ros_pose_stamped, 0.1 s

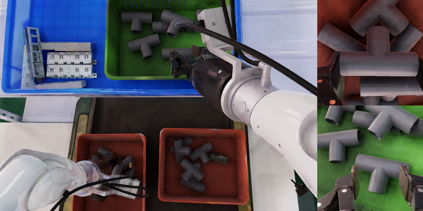R 716 11 385, 62 37 -69, 33 -92 -19, 41. L 443 201 88, 3 -8 -100, -98 22 -4, 76. Camera 455 18 896, 26 8 -96, 6 -100 -6
right_pose: {position: {x: 0.7159, y: 0.0107, z: 0.3852}, orientation: {x: -0.911, y: -0.123, z: -0.362, w: 0.153}}
right_gripper: {position: 0.0409}
left_pose: {position: {x: 0.4428, y: 0.2008, z: 0.0883}, orientation: {x: 0.624, y: -0.780, z: 0.038, w: 0.014}}
left_gripper: {position: 0.0760}

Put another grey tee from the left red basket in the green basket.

right_pose: {position: {x: 0.6983, y: -0.0004, z: 0.4107}, orientation: {x: -0.915, y: -0.134, z: -0.352, w: 0.147}}
right_gripper: {position: 0.0421}
left_pose: {position: {x: 0.4506, y: 0.1994, z: 0.1289}, orientation: {x: 0.640, y: -0.766, z: 0.056, w: 0.009}}
left_gripper: {position: 0.0348}
